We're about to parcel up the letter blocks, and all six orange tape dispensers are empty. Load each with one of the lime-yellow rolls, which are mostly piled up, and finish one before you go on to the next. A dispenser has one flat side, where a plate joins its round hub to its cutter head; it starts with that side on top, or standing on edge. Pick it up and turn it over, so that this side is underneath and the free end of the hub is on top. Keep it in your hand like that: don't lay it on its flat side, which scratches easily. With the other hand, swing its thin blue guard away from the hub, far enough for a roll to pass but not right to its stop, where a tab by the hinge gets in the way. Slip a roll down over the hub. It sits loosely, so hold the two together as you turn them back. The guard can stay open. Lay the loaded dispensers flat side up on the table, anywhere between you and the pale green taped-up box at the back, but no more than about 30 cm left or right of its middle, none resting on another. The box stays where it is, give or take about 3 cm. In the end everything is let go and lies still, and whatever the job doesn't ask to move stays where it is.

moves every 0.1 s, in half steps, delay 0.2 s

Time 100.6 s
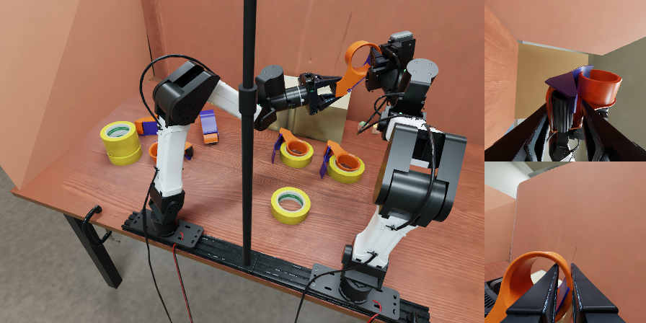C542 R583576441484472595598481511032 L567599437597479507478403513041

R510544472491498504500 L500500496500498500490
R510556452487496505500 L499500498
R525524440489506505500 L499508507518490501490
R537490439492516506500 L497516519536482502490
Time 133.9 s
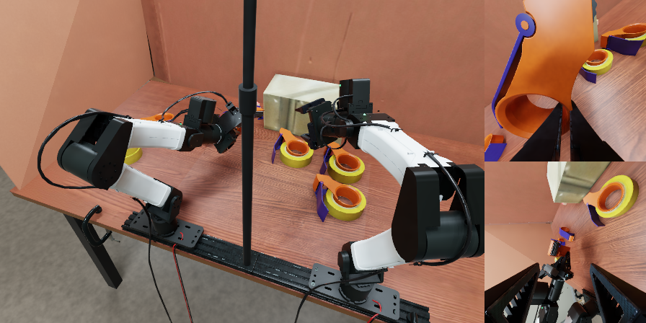C542 R535614421447540575523592468070 L501640442563539567556537426009

R442430485518490532500 L561416433502522447492
R454462493509490520500 L534442457501514467492
R464482498503492512500 L518458475501508478492
R480496500498496505500 L505472487501504487492
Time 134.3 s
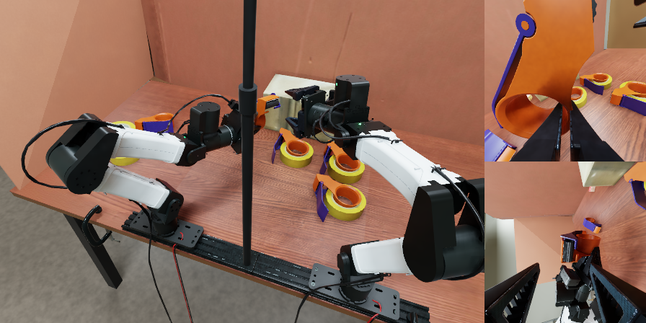C542 R525601419437519576508598482070 L513628431579515559555524420009

R488500498 L503474492500502489492
R493496499 L503474492502502490492
R493496499 L503472492503502492492
R495496498 L503472492503502492492
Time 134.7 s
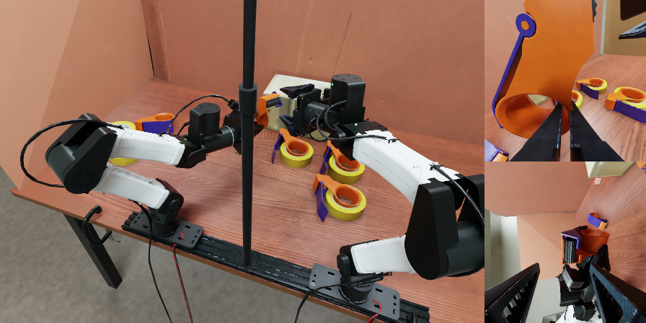C542 R523601419436518575507598482070 L513628431580514558555522420009

R495496498 L504472494503502492492
R495496498 L503478497503500492492
R497496499 L502484499
R500494500 L502486499
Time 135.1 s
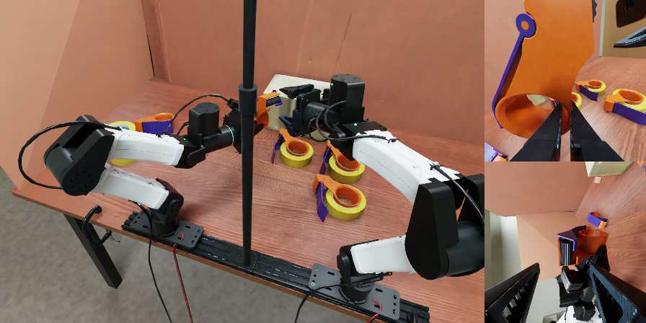C542 R522602419436519574507598481070 L513626430581512558555522419009

R500494500 L500492500
R500494500 L501492502
R501492502 L499494503
R501492502 L499494503
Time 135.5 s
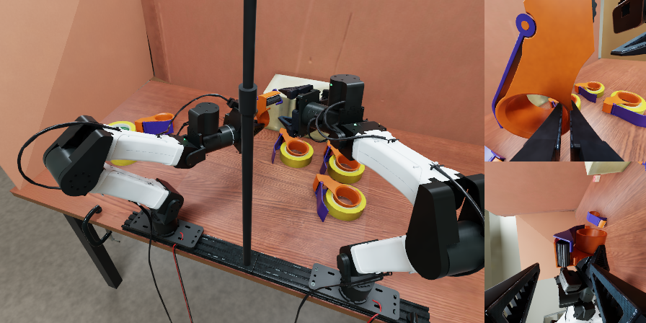C542 R522602419436519574506598481070 L513625430581511558555521419009

R500492500 L501496502
R501492502 L501496502
R501492502
R501494502
R500494500
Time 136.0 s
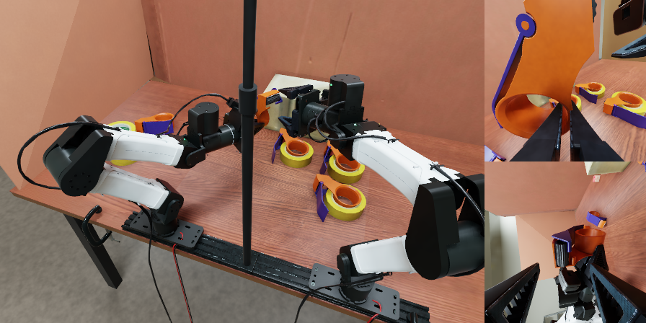C542 R522602419435519574506598481070 L513625430581510558555521419009

hold
hold
hold
hold
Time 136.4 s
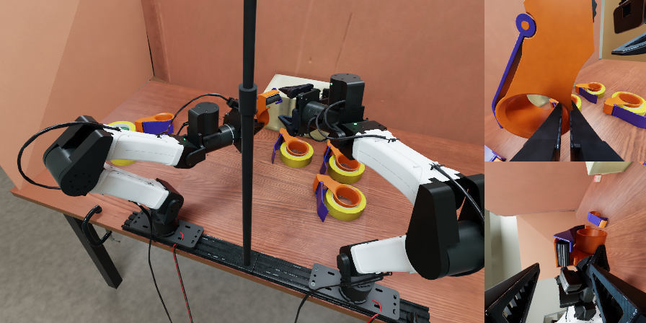C542 R522601419435518574506598481070 L513625430581510558555521419009

hold
R501498513503506497500
R503494523506510493500
R489498531505510491500
R475502532504506490500
R460508534503502492500
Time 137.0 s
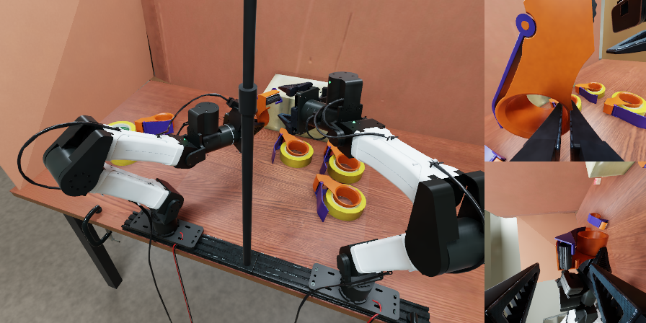C542 R521601422438520576508598481070 L513625430581510558555521419009

R457512537504500494500
R468514527502500495500
R482516514501498497500
R493506505
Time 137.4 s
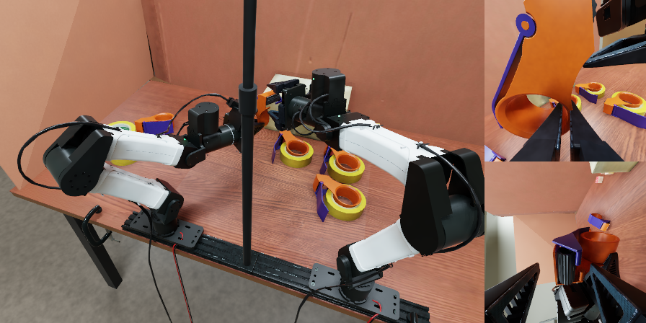C542 R514603426438521575510598481070 L513625430581510558555521419009

R496502502
R498506501
R498506501
R498506501
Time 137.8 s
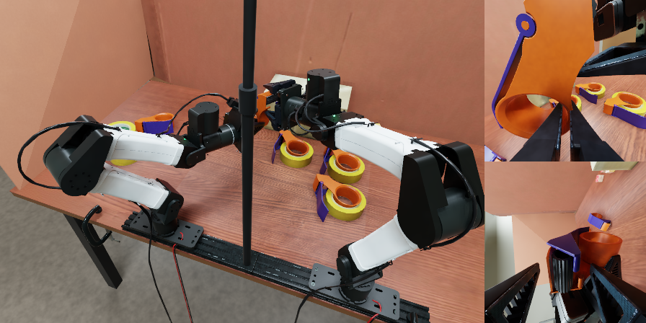C542 R514603427438521575510598481070 L513625430581510558555522419009

R498506501
R497506499
R497508499
R497508499
R499508498
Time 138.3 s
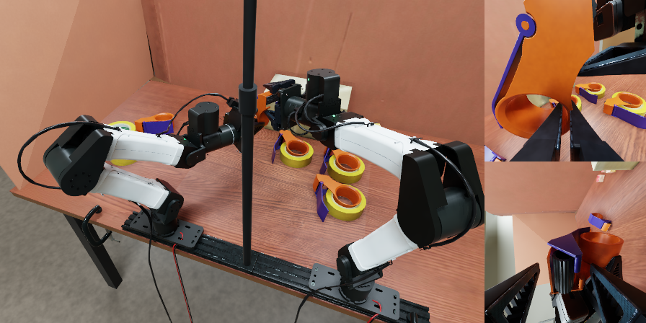C542 R513603427438520576510598482070 L513625430581510558555522419009

R499508498
R499508498
R501508497
R502510499
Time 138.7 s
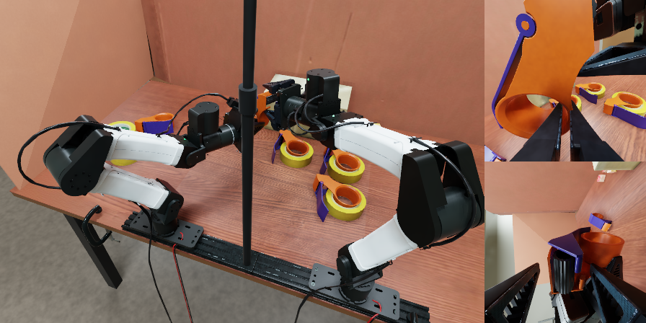C542 R513603427437520575510598483070 L513625430581510558555522419009

R501512497
R502512499497500499460
R502512499497500499460
R501510497497500499460
R501508497498500501460
R501508497498500501460
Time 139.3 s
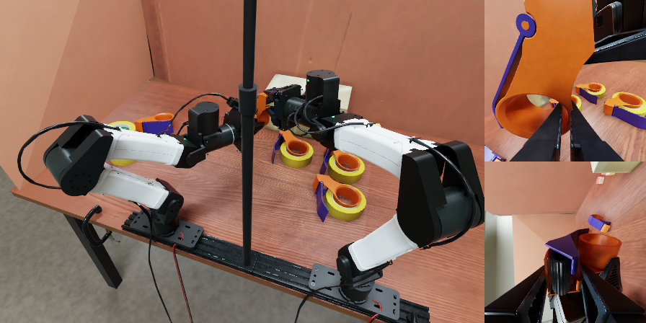C542 R514603427438520576511598483041 L513624430581510558555521420009

R500510496498500501460
R500510496 L499502498498502501522
R500508496 L499502498498502501522
R499504498 L497504497498502501515
